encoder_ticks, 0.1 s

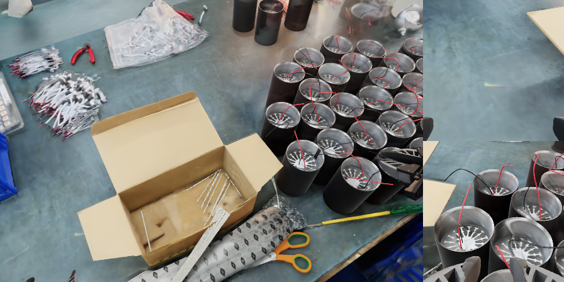R joints -138 -61 164 -130 32 46 58, 274 -420 276, 81 23 -55, 30 -95 4, 23. L joints 117 -81 -124 -133 7 50 -50, 349 311 135, 77 -19 -61, -24 -97 0, 82. Camera 113 46 828, 52 -22 -83, -38 -92 0
476,1350,3914,565,2413,2571,2707,23,3385,1131,642,531,2122,2621,1479,82

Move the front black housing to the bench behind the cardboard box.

446,1349,3881,549,2466,2555,2589,23,3385,1131,642,531,2122,2621,1479,82
